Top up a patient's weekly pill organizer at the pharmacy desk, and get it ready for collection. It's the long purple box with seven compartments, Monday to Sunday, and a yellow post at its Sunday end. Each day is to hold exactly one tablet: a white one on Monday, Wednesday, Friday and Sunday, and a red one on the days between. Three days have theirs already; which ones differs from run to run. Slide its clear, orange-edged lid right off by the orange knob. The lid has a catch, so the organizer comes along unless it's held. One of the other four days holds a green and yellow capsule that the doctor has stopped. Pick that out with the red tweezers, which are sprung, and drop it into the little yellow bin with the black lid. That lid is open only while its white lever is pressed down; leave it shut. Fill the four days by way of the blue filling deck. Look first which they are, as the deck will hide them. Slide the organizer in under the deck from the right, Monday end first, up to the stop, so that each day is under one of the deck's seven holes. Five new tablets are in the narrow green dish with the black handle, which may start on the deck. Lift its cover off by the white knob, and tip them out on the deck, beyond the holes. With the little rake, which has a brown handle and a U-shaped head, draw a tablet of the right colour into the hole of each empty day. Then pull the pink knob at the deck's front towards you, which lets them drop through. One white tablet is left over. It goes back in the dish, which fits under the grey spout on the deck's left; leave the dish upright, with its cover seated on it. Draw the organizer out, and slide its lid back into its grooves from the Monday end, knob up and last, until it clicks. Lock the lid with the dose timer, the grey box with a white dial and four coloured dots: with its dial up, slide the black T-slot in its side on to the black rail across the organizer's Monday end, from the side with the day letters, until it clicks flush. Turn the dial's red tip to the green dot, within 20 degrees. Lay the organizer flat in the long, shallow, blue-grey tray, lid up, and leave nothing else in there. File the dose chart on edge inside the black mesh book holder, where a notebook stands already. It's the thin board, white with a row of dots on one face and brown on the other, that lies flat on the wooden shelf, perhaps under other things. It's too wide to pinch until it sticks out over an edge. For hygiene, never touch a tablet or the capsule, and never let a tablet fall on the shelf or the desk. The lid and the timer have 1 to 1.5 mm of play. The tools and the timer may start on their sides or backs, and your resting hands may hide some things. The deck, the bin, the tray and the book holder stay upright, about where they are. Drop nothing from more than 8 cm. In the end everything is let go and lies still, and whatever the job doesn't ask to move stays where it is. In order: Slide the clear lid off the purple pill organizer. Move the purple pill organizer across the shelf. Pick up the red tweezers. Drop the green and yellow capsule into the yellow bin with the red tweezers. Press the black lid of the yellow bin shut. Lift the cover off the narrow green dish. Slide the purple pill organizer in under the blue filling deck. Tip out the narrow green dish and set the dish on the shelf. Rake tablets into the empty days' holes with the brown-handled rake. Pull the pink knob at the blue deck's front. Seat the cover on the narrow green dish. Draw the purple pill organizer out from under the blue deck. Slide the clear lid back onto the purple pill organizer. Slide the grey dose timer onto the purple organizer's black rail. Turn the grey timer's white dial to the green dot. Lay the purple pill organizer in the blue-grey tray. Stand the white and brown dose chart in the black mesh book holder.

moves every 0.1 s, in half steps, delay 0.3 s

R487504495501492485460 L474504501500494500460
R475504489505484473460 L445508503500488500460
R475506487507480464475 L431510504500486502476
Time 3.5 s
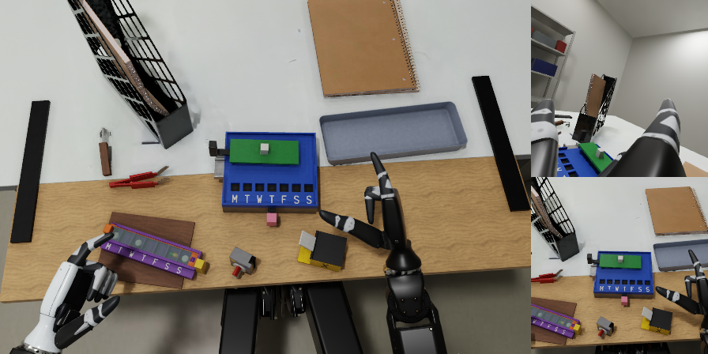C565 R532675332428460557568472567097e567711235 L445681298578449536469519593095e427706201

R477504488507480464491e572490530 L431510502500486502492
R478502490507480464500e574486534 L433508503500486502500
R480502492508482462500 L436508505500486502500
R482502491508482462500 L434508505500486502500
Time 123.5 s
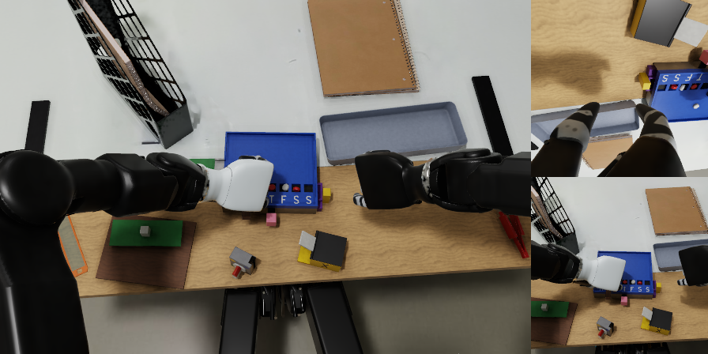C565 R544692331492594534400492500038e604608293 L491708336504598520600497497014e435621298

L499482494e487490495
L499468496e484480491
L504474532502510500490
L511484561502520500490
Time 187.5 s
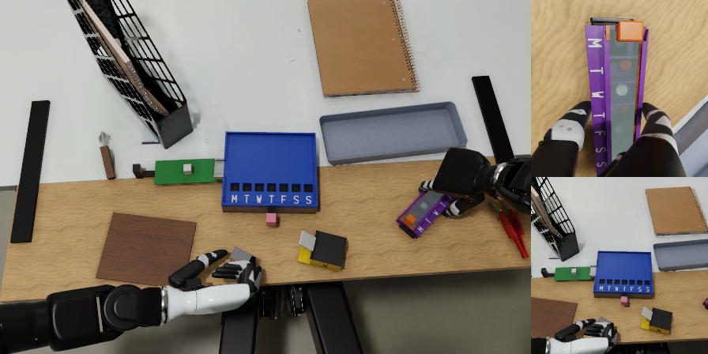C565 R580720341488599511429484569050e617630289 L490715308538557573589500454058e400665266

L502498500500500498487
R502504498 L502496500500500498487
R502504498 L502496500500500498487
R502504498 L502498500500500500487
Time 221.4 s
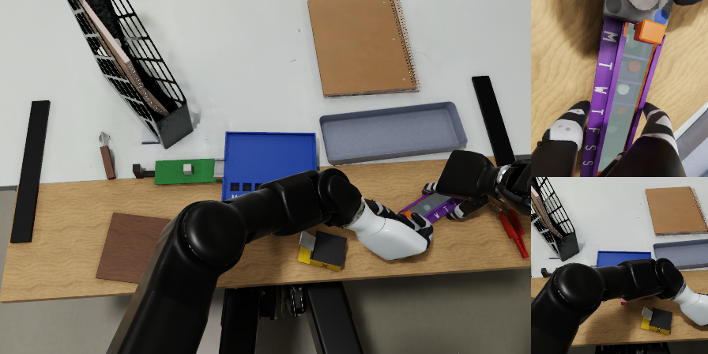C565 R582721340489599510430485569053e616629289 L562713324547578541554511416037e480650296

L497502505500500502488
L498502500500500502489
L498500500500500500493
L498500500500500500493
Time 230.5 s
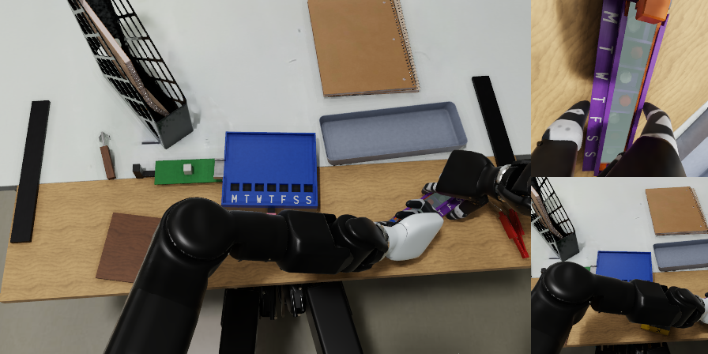C565 R582721341489599510430485569054e616629289 L559713326506588548599502484009e477651297

L504502491489470496500
L506504491491482496500
L508504490495494497496
L504504491496500499514
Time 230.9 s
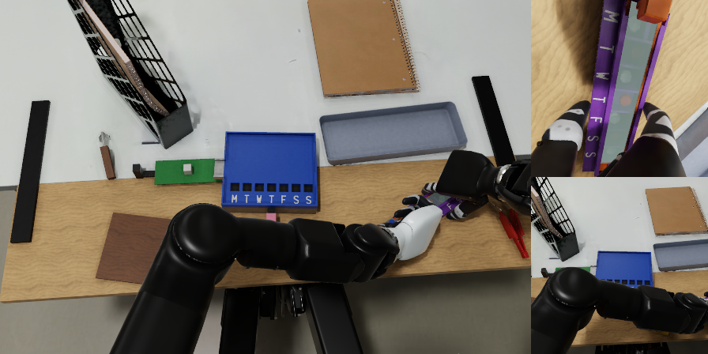C565 R582721341489599510430485569054e616629289 L558713326498590544600500505009e479653296

L504502491496500499496
L505502493496500499493
L503502493
L503502493
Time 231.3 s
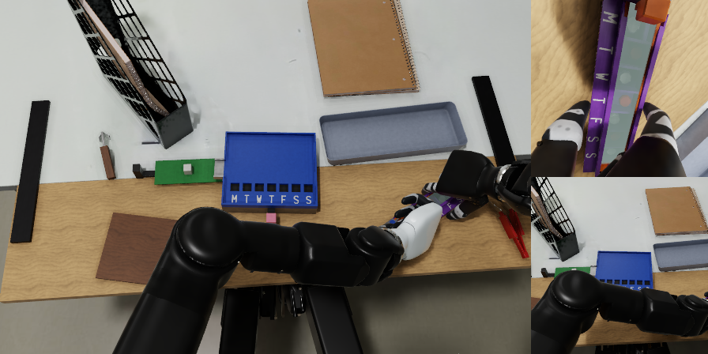C565 R582721341489599510430485569054e616629289 L558713325497591542599499510009e480654295

L503500495
L503500495
L503500495
hold
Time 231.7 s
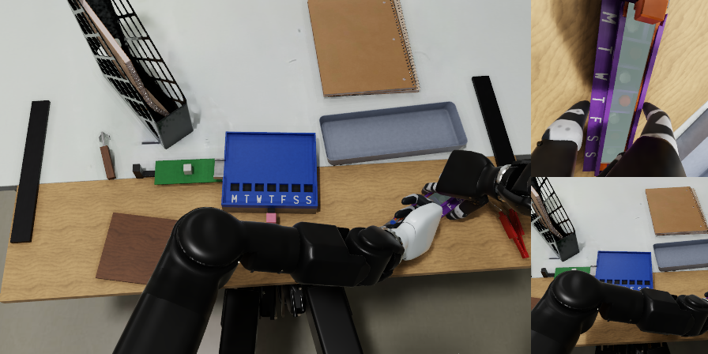C565 R582721341489599510430485569054e616629289 L559713325497591541599499510009e481654295

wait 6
L498500502502500500514
L498500502502500500509
hold
L499500504
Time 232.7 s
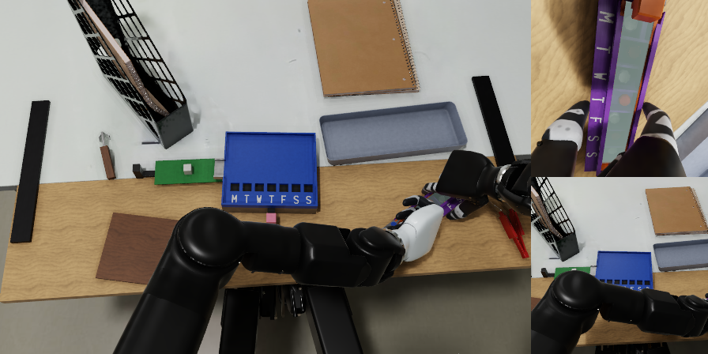C565 R582721341489599510430485569054e616629289 L559713324497591540599499510009e481654295

L499500504
L498500502
L498498498505512503500
L497496495507526505500
L497496495507534505509
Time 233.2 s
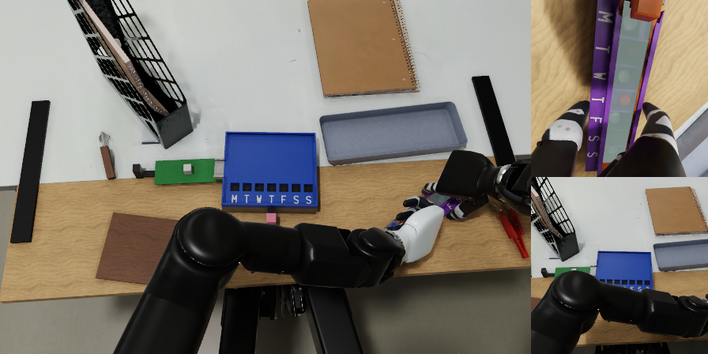C565 R582721340489599510430485569054e616629289 L559713324497591541600499510010e481654295

L494496501509534504509
L493494507511532504506
L491492514511530504500
L491490518511528502500
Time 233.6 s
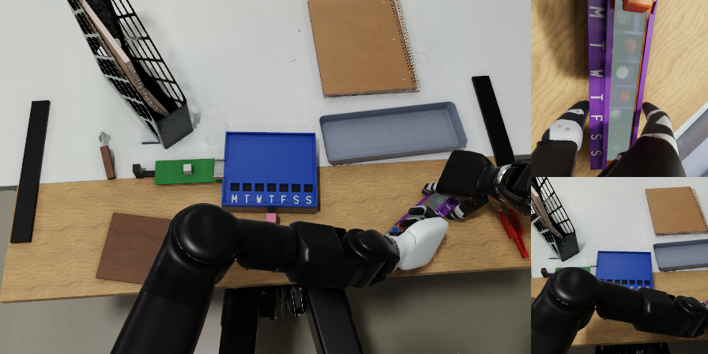C565 R582721340489599510430485569054e616629289 L561714321504590543600500490012e479652296

L493490518511528502500
L494490520513528502500e498468509
L496490519513530502500e501468506
L496488521511518502493
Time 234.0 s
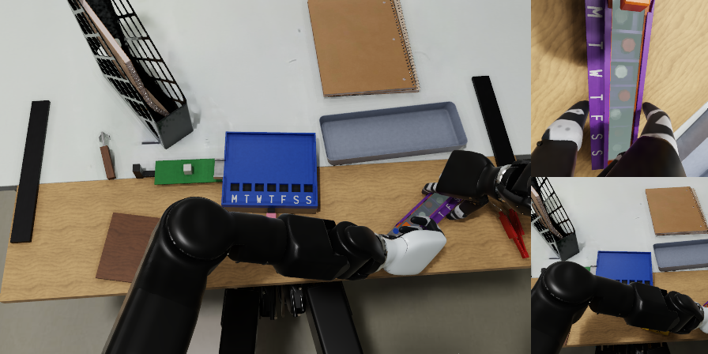C565 R582721340489599510430485569054e616629289 L561715319515588545594502466014e477650297

L496488521506502501493
L497490517504498499492
L497490515504498499493
L499490515504498499495
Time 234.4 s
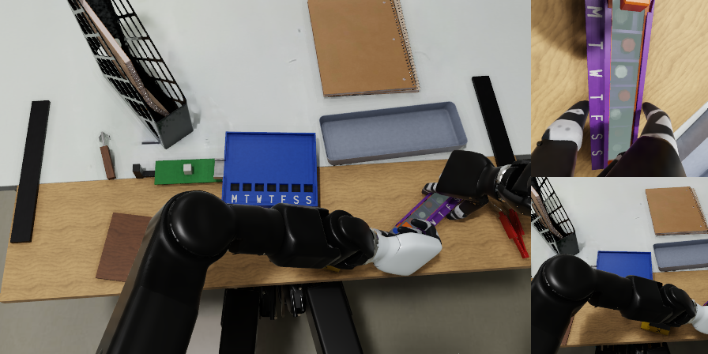C565 R582721340489599510430485569054e616629289 L560715319521586546587505451014e477646298

L499490515504498499495
L498490513504498499495
L501494504500488498514
L502498498496478499495
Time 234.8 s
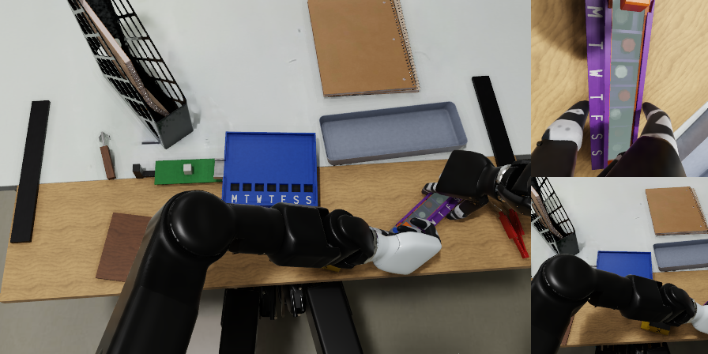C565 R582721340489599510430485569054e616629289 L560715320521586547587505452009e477646298

L504500491493474497494
L506502489491474498495
L506502491491474498495
L508500490491476498495
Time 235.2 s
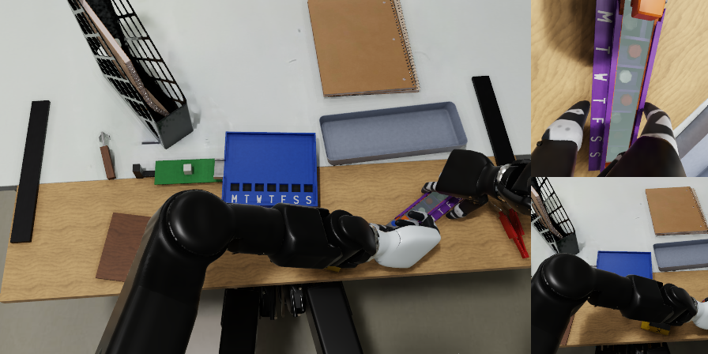C565 R582721341489599510430485569054e616629289 L559714323515585550592506462009e477646298

L508500488491476496514
L508500488491474496495
L508502488491474496494
L510502488491476496495
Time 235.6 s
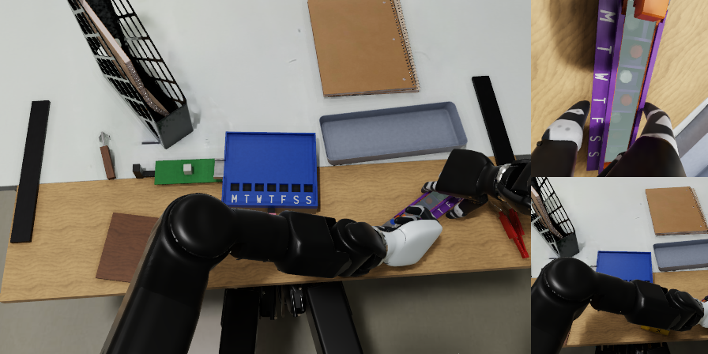C565 R582721341489599511430485569054e616629289 L558714323506588548598504480009e478648297

L510502488493486497495
L508502488497496496495
L506502491498500498514
L505502493498500498495
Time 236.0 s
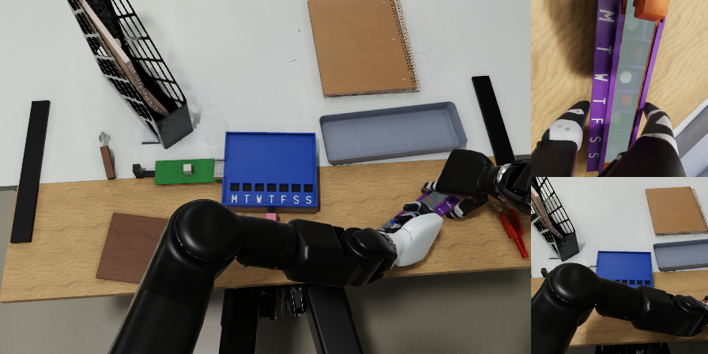C565 R582721341489599510430485569054e616629289 L558714323500589545600502497009e479650296

L503500495498500498493
L503502493498500500495
L503502495498500500495
L503500495500500500495
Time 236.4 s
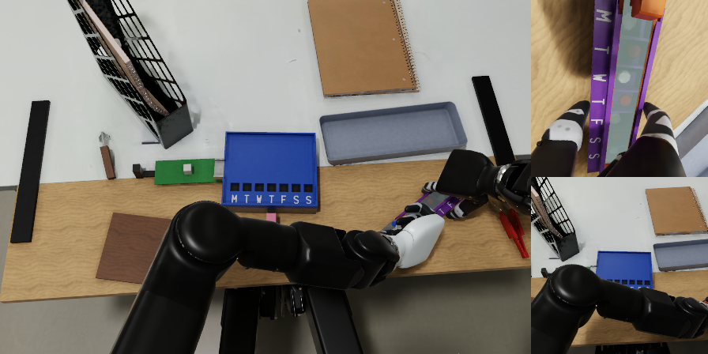C565 R582721341489599510430485569054e616629289 L559714322500590544600501498009e480651296

L502500498500500500514
L500500498500500500495
L500500500500502500493
L500500500500502500516
L500500500500500500516
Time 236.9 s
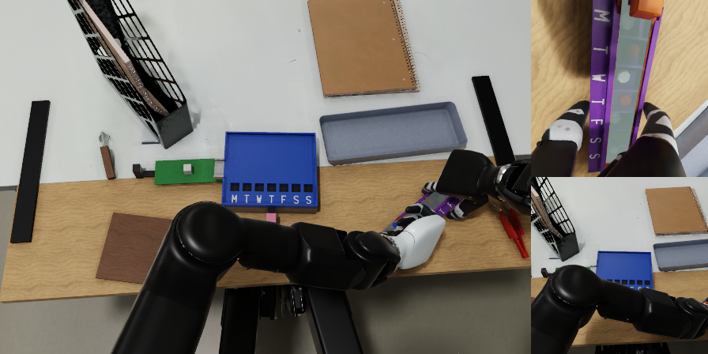C565 R582721341489599510430485569054e616629289 L559714322500590544600501499009e480651296

L500500500500500500507
hold
hold
hold
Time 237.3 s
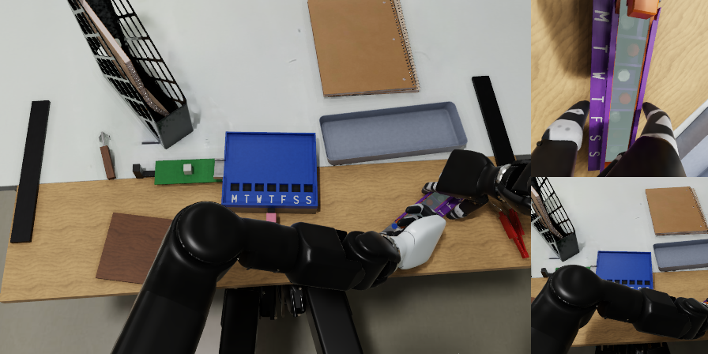C565 R582721341489599510430485569054e616629289 L559714322500590544600500498014e480651296

L496484501
L490468500
L490458500
L489452506
L493468506
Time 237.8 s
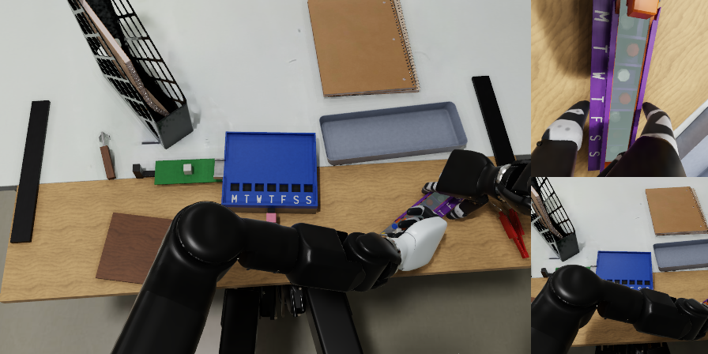C565 R582721341489599510430485569054e616629289 L560713320501590543600500498014e480650296

L495486505
L495498503
L495500503
L495500503
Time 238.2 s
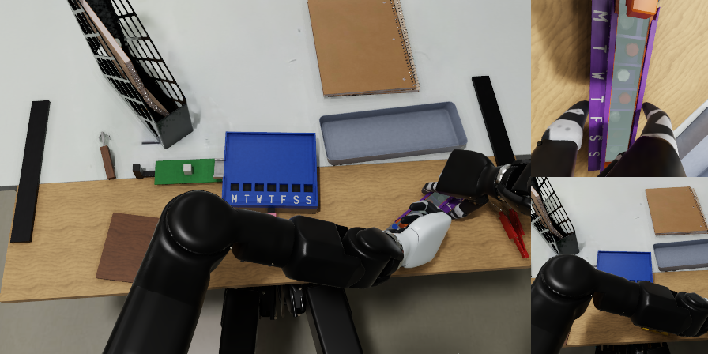C565 R582721341489599510430485569054e616629289 L559706320502590543600499497014e478646298

L495500503
hold
hold
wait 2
R497498495500504498509 L480480500498496498524
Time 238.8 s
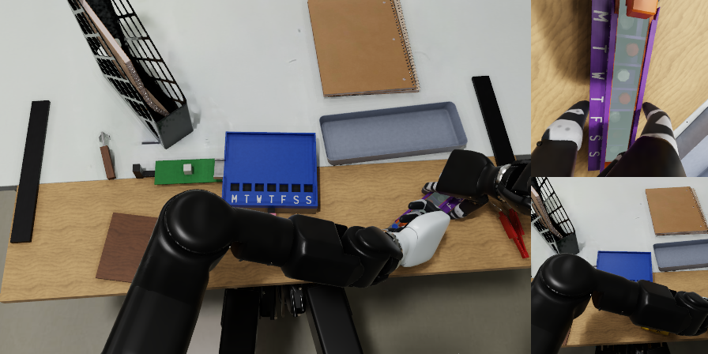C565 R582721341489599510430485569054e616629289 L558706321501590543600500498014e477646298

R496496489500510498509 L459460500495492497524
R491494487500510500505 L438466509490482492513
R494496489500508500500 L429484513487474486505
R495496495 L447498511490480490500
R493496493502504500500 L444506505486478491500
